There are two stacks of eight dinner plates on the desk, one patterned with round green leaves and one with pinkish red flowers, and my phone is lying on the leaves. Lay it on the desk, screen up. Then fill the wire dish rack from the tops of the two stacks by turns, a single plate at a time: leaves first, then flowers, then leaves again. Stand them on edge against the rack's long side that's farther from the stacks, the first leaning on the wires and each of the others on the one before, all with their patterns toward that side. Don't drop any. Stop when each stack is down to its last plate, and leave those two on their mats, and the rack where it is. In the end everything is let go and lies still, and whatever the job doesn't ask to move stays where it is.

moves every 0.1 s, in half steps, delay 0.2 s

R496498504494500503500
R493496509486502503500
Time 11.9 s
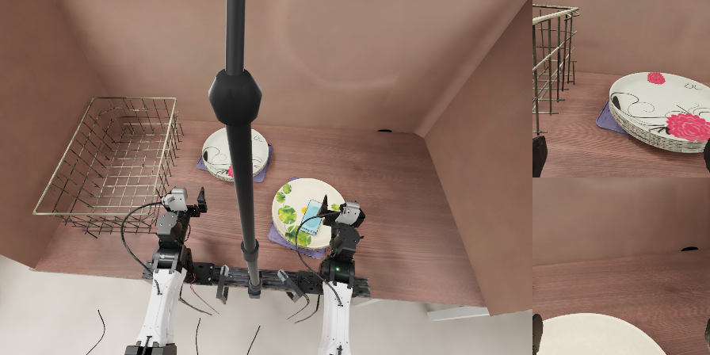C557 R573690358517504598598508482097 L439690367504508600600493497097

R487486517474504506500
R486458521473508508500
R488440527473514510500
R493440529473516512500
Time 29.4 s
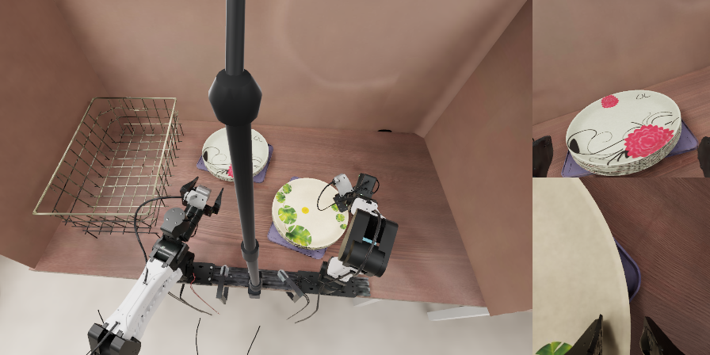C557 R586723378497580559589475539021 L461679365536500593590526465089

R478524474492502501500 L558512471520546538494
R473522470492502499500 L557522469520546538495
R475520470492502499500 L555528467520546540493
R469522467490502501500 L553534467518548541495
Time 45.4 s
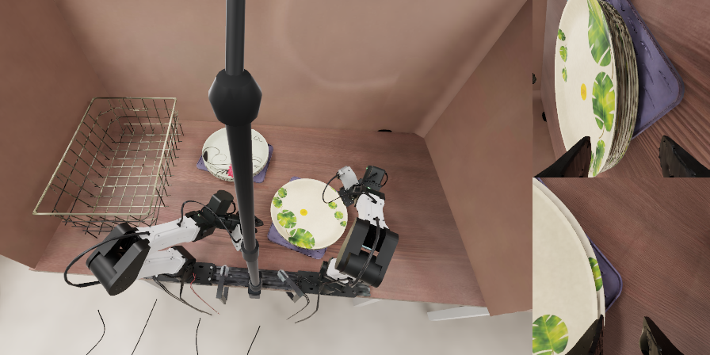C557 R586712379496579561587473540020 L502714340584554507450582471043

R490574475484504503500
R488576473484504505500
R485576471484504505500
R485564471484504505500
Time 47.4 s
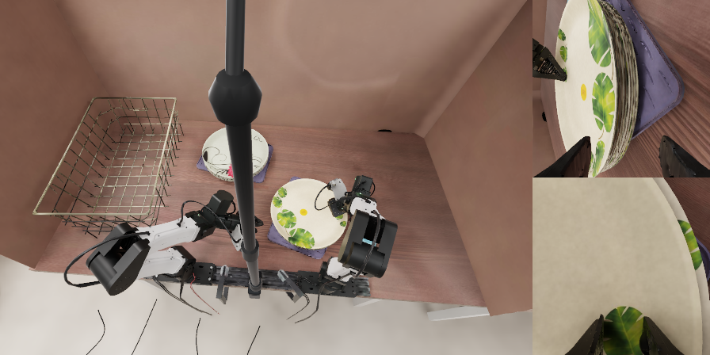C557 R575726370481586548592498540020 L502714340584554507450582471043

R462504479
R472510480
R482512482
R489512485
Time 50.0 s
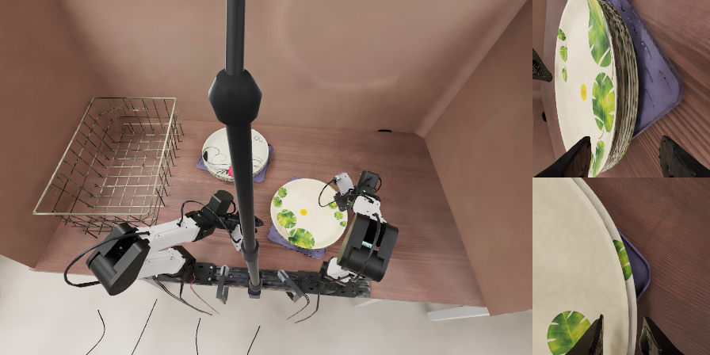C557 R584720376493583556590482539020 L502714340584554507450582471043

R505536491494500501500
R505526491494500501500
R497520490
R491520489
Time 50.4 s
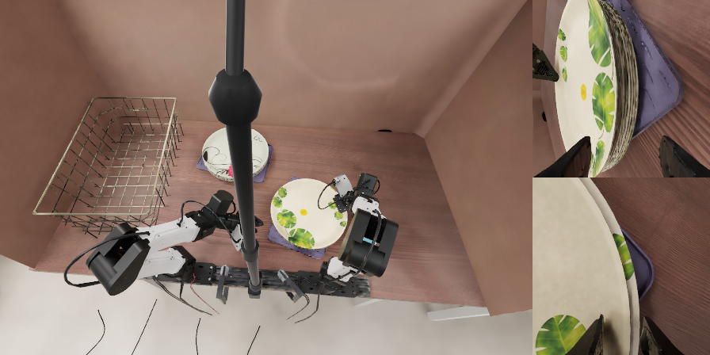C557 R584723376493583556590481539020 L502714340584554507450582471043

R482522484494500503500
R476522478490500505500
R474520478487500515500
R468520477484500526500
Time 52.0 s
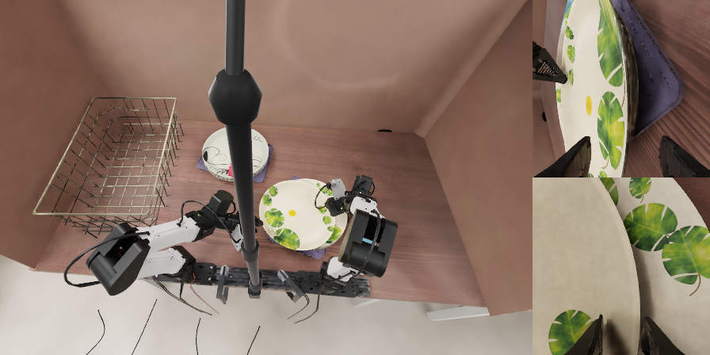C557 R572725370474584547592507538021 L502714340584554507450582471043

R483514487493498509500
R483514487493498509500
R483512487493498509500
R485512489495498507500
R489512491494498505500
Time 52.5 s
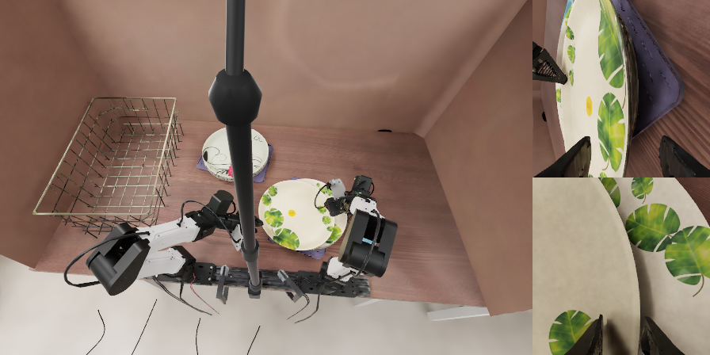C557 R571725370473584547592508538021 L502714340584554507450582471043

R493510493
R497510492
R499510494
R501510494
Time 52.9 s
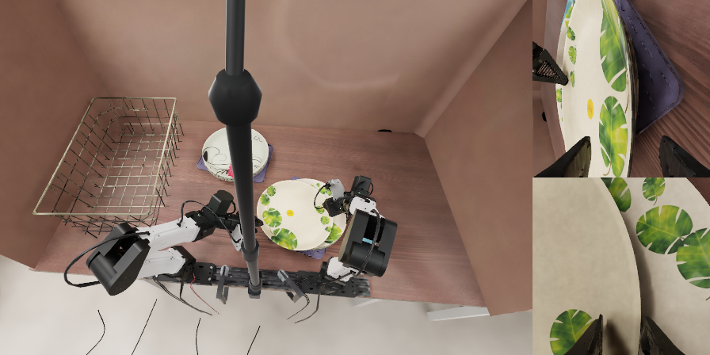C557 R570726370470583546591511539021 L502714340584554507450582471043

R501510494
R501510494
R501510494
R501510494
R501510494
R501508494
R501508494
R506492495
R508474497
R518450502
R534424517507500491500
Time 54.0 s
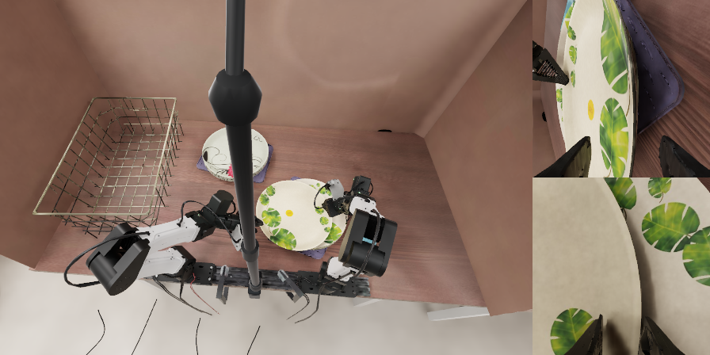C557 R569726368468584544591514539021 L502714340584554507450582471043

R564400538517500488500
R591382554527500486500
R618388560531500485500
R629404555527496486500
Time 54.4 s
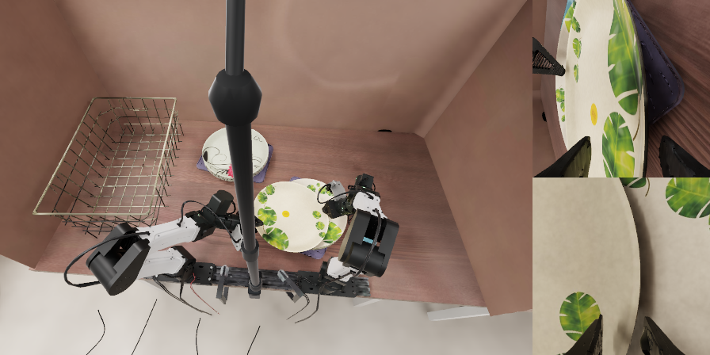C557 R570721363465587534590523536021 L502714340584554507450582471043

R637422548523494486500
R641426546523492484500
R604438539525492484500
R565450532524490482500
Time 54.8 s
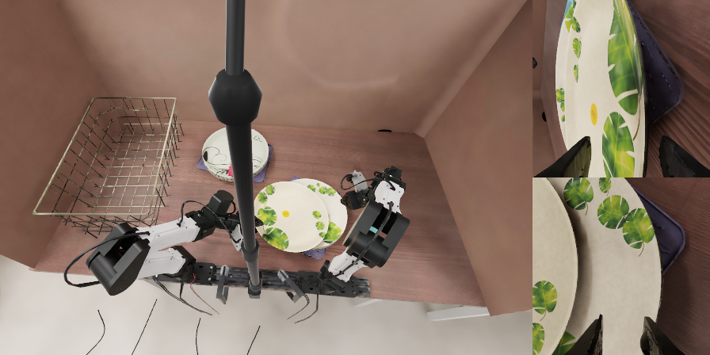C557 R587712367465586537591523534021 L502714340584554507450582471043

R536456525521492484500
R534458525519496486500
R534458525517498486500
R534460525517500486500
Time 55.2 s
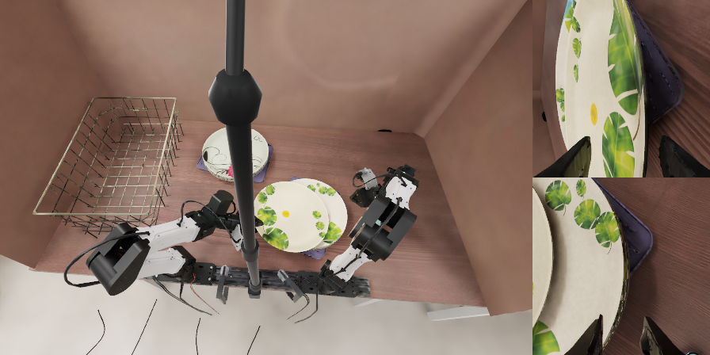C557 R593710369465585538590520538021 L502714340584554507450582471043

R528468518513500489500
R519478510509500493500
R513484507506500495500
R507488505
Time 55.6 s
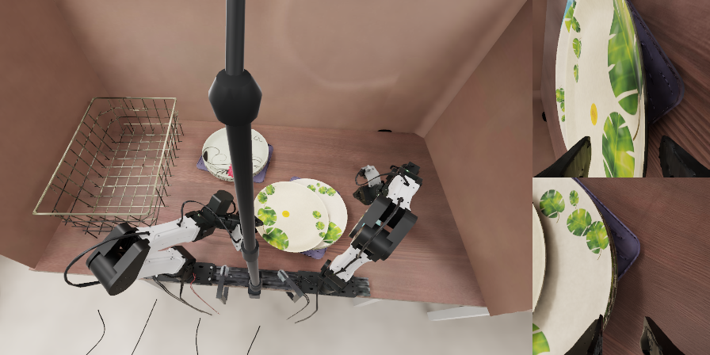C557 R596706371467585542591516539021 L502714340584554507450582471043

R502494502
hold
hold
hold
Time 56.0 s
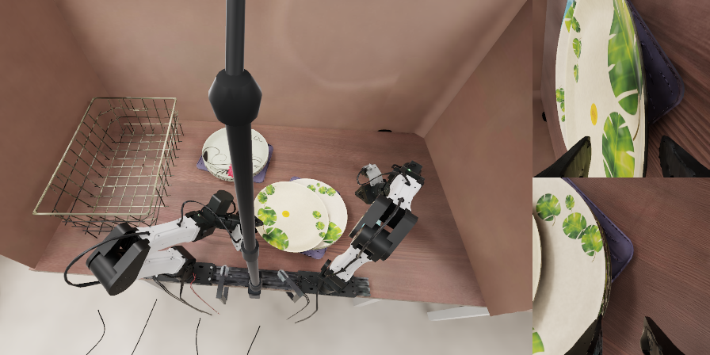C557 R597705372468584543591514540021 L502714340584554507450582471043

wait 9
L512508501500500502500
L524516500498500504500
L530524499499498506500
L532524503499496508500
L523512508499494506500
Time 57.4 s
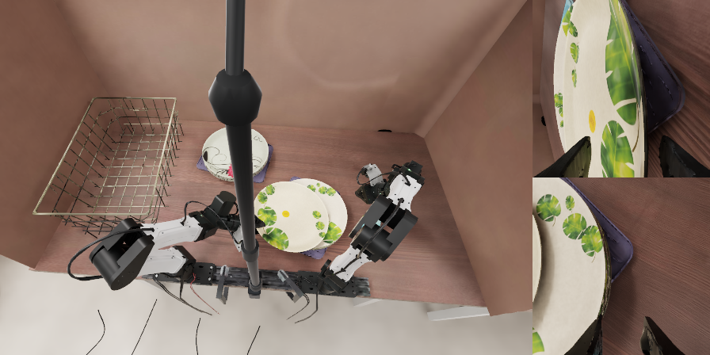C557 R597705372469584544591513540021 L505716339583555506448581473043

L513502513500494502500
L510472517504494498460
L507456513502496498460
L509456513504496496482
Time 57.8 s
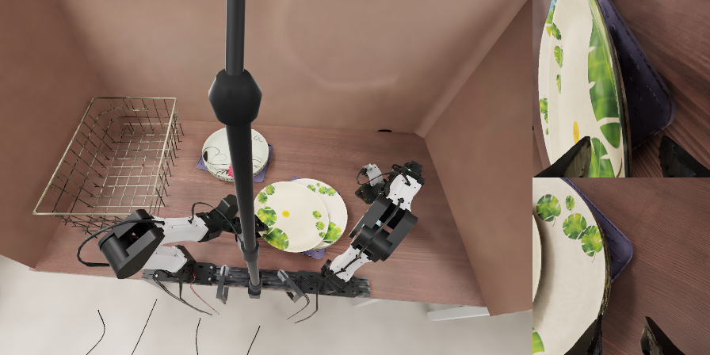C557 R597705372469584544591513540021 L507720338581559505445578471031

L505476508
L503452506
L503418506
L507386509504498496497
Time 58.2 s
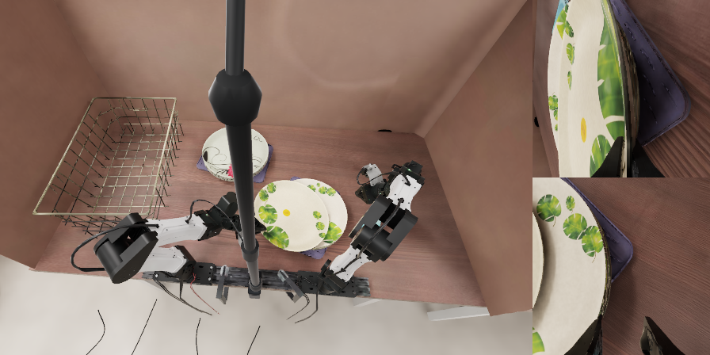C557 R597705372469584544591513540021 L507716339581558506446579471004

L515370515509498491497
L522388518513500487497
L524410518516502482497
L519436512513502485497
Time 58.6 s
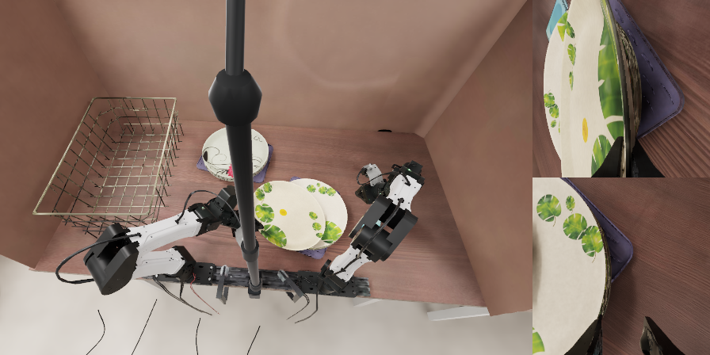C557 R597705372469584544591513540021 L505707337577564504441573465004

L515450509511502487497
L515450509511502487497
L515448509511502487497
L515452509511502487497
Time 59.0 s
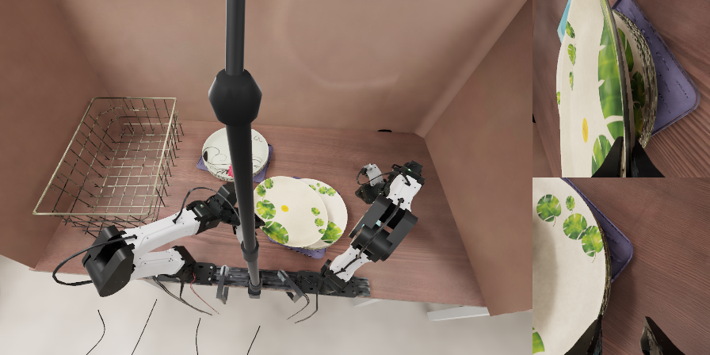C557 R597705372469584544591513540021 L506703338578562506442575466004

L510466505507502491497
L506484501504502496497
L504496500
hold
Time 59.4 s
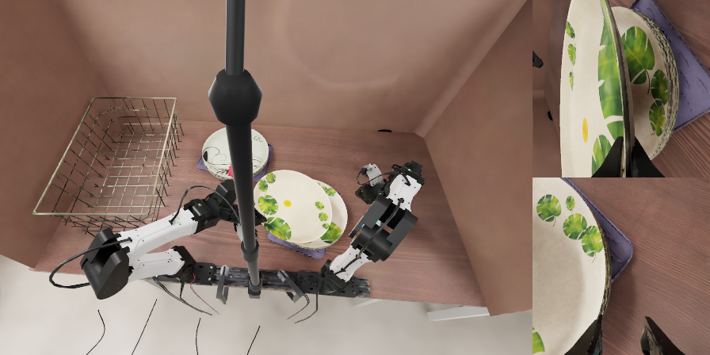C557 R597705372469584544591513540021 L508698340581558508446579470004

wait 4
L485488507500494498497
L467478517498486498497
L437456532498472496497
L416438550499460494497
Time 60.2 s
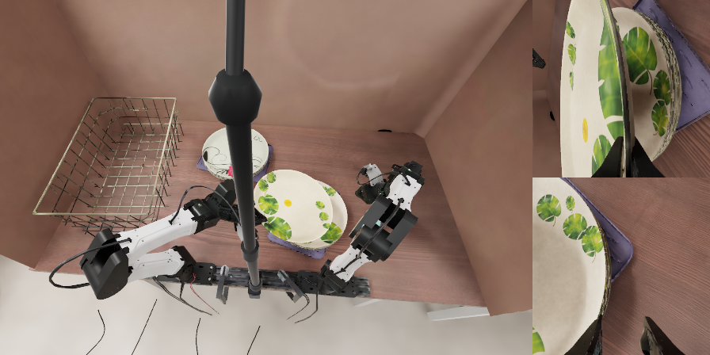C557 R597705372469584544591513540021 L507697339581558508447579470004

L403426561499452494497
L399424563499450494497
L397428561497450494497
L395430558497452492497
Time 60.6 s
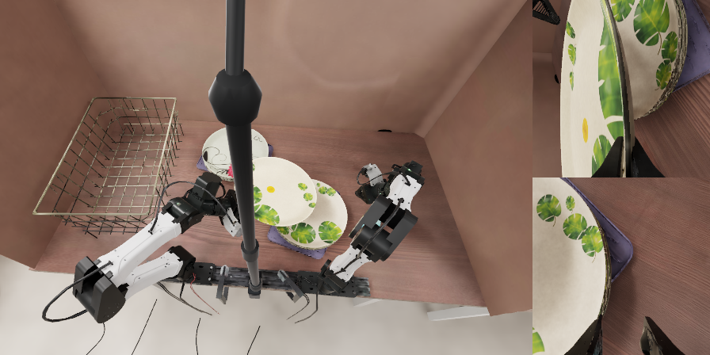C557 R597705372469584544591513540021 L493687347578557525456580459004

L395432556497452492497
L396430554497454494497
L398430551497456494497
L398432553497458494497
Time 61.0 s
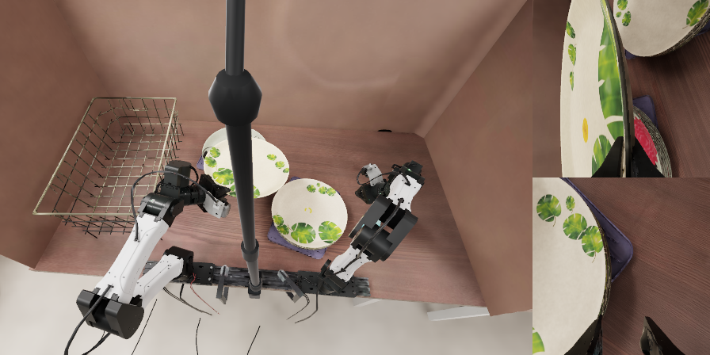C557 R597705372469584544591513540021 L475674357569555548474580446004

L400442553495458494497
L404448551493458495497
L412458546493456495497
L415464542493454493497
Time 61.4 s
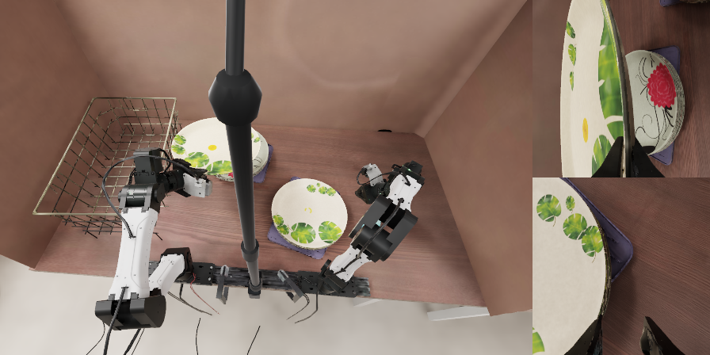C557 R597705372469584544591513540021 L457660367554552566491581442004

R483500516504500498500 L419476537489448491497
R465500531506498497500 L417484538487444491497
R428502553504498500500 L419494535487440491497
R397512563502496502500 L417498534487436493497
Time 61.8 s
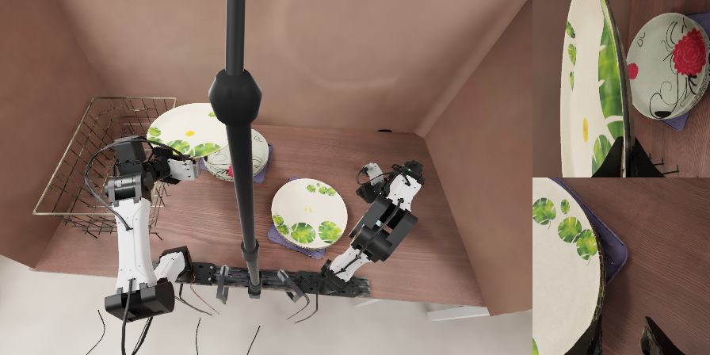C557 R598704374471584547591510540021 L446651373541550576506582443004

R382520571500498502500 L418502529487434493497
R382522571498502502500 L420506527489432493497
R384524573498504502500 L426510525489432493497
R388528574496506500500 L430512522489432493497
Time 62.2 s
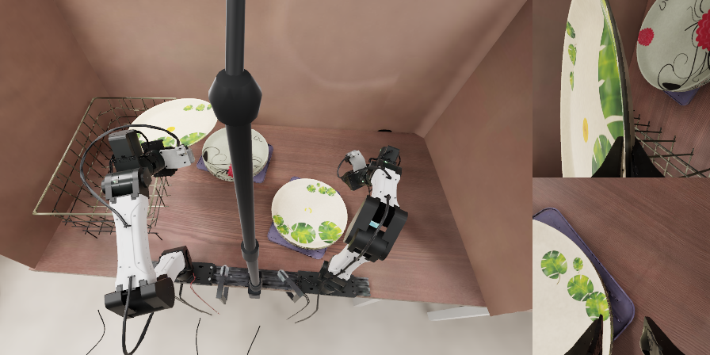C557 R583701389471580553588501547021 L437648378521551583524580445004

R392536576494508501500 L432514520491432493497
R397540582494508499500 L429514518491430495497
R402530593500508496500 L429516514491428495497
R402520597503506494500 L427516515492426497497
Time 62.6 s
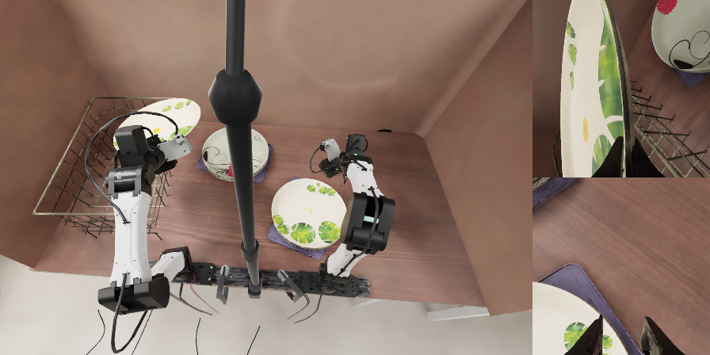C557 R563701403470576557587497550021 L431648381501554584542576451004

R400522597503506492500 L423518511492426497497
R400524597503504492500 L421520509491426495497
R399524599505504491500 L418524505489426493497
R401524601507504491500 L420526507489428491497
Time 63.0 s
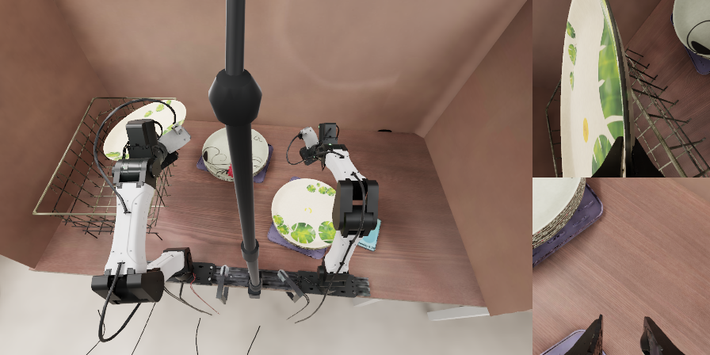C557 R544701419470574561585493552021 L425650385482557580557572462004

R399528599507504489500 L419532509487430489497
R399530599507504489500 L419536509487434485497
R408548591505504490500 L413544510484438479497
R415566580503504490500 L406550508484442475497
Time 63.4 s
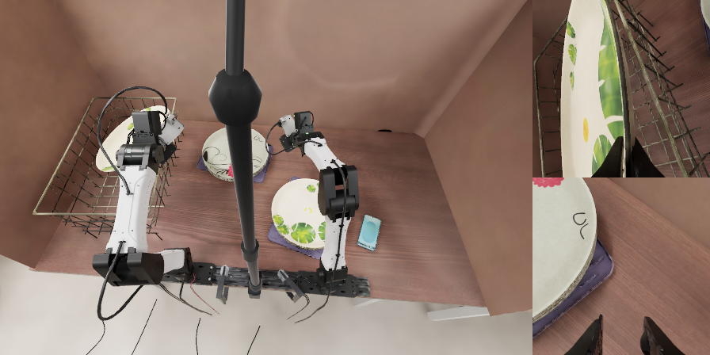C557 R526700436470570565584487553021 L418653388467564569572564475004

R433588562497506490500 L410554508484450473497
R444600549495506492500 L423558511485460469497
R459598536493506495500 L437556510485468471497
R466590529493506495500 L446552507486474473497
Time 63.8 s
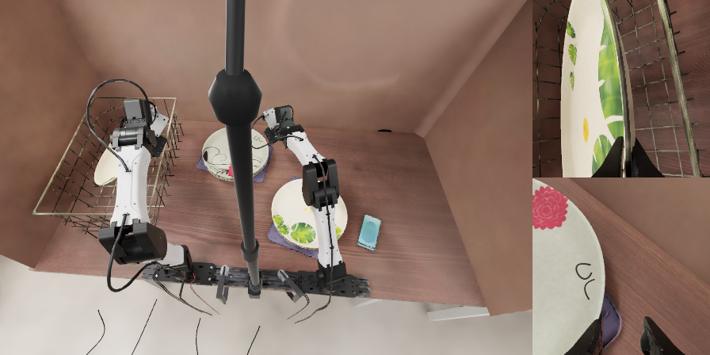C557 R512706450471567568583482553021 L407659392463575555586550489004

R472572523495506494500 L458544502486480479497
R475562514495504494500 L462538497489482485497
R480552504495504494500 L469530493489486491497
R486548499495502494500 L475524488490488497497
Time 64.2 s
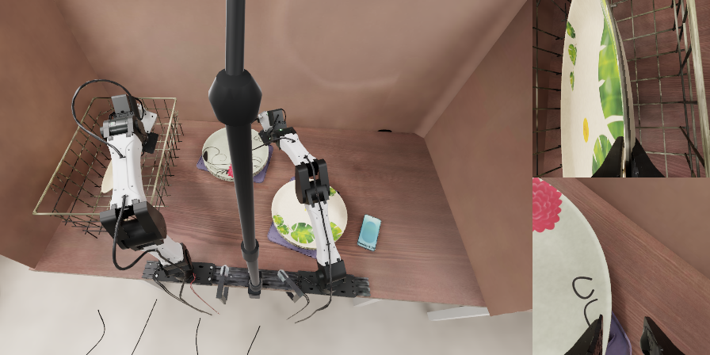C557 R508714455472567568583482552021 L401665395470582549593536496004

R490544499494502497500 L477522486490488501497
R492544499494502497500 L476520484488488503497
R492544499494502497500 L474520484488488503497
R492546497493502495500 L474520484488488503497
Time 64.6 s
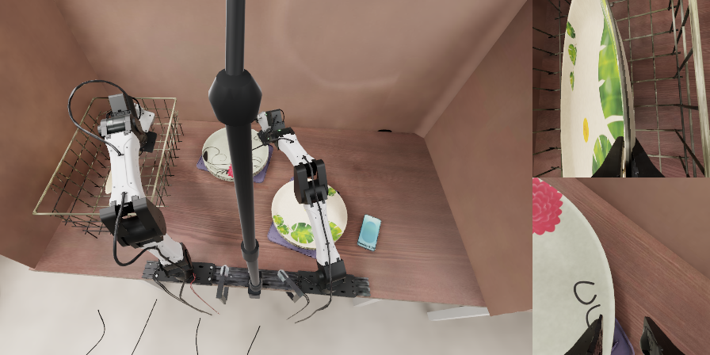C557 R507715456472567569583481552021 L401665396473583549594533497004

R491542495493502495500 L477520486490490505497
R493526495 L481512488492492505497
R496506498 L487508491494496505497
R500492502 L493508493
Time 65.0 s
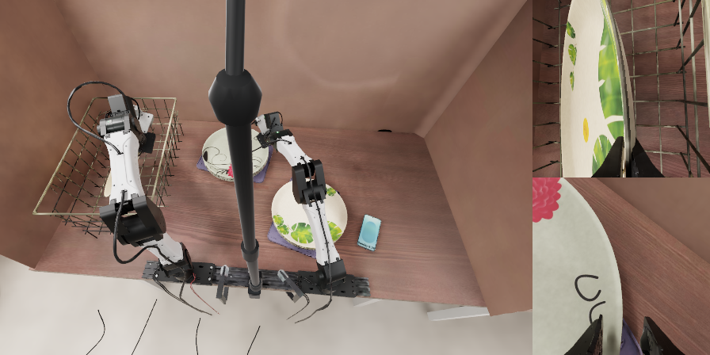C557 R506721455474570567583481552021 L399667395472584545595532499004

R504494504 L498506496
R502498502 L500506498
L502506498
L502506498
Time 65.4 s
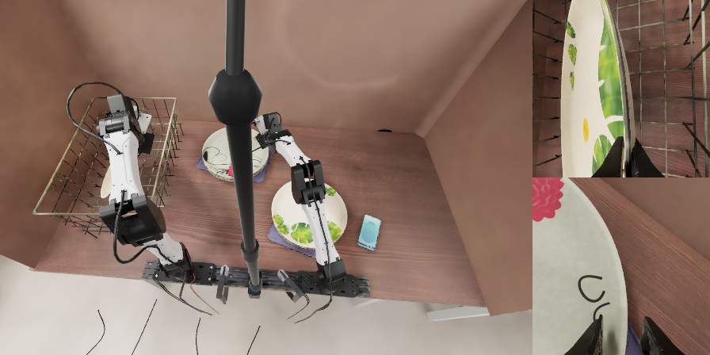C557 R505720455474570567583481552021 L397667394469584544594534500004

L502506498
L502506498
L502506498
L502506498
L502506498
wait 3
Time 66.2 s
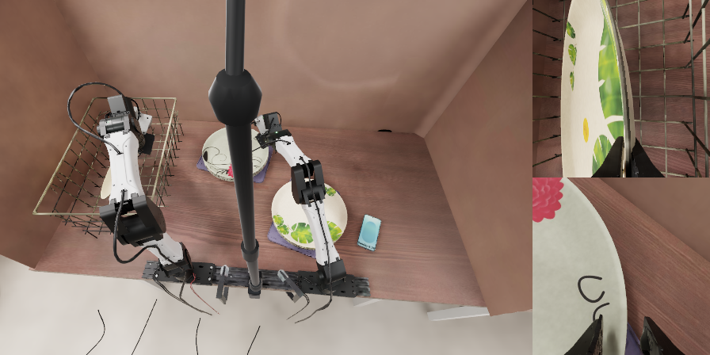C557 R505720455474570567583481552021 L397668394469585543594534500004

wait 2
L490506501500500498497
L480512502502500496497
L474520502501500494497
L475522508501502492497
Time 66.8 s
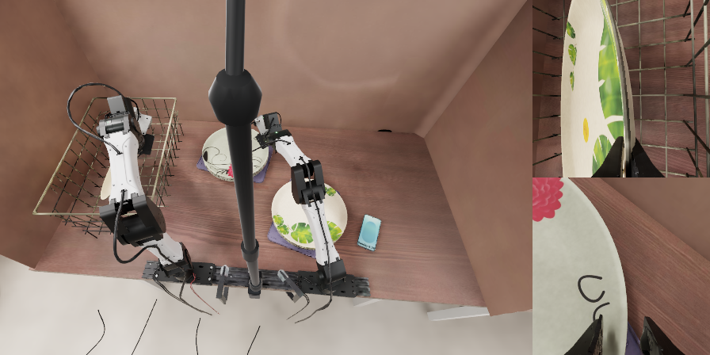C557 R505720455474570567583481552021 L396669393469585542594534501004

L479524510501504492497
L479522512503504492497
L491514511503506494497
L501506512504506496497
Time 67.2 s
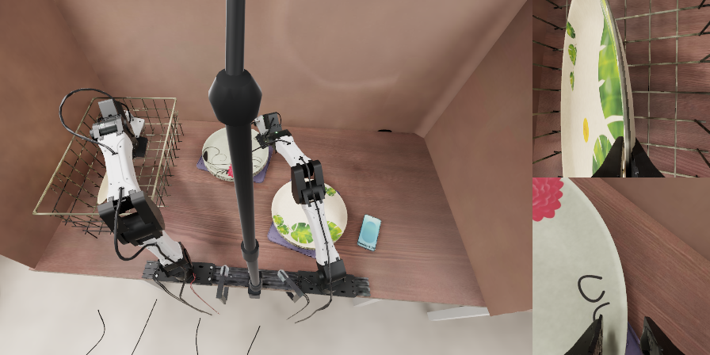C557 R505721455474570567583481552021 L391672392470586541595531503004

L501500512504506496514
L495496512504506496511
L473488512501508510522
L451478514500510524514
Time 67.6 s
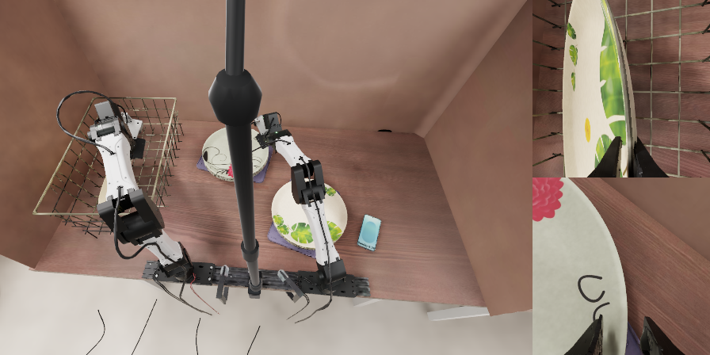C557 R505721455474570567583481552021 L389673392471587541595530502011

L429464516497512534522
L413456510494510541516
L428468506493506533508
L424472503493506531516
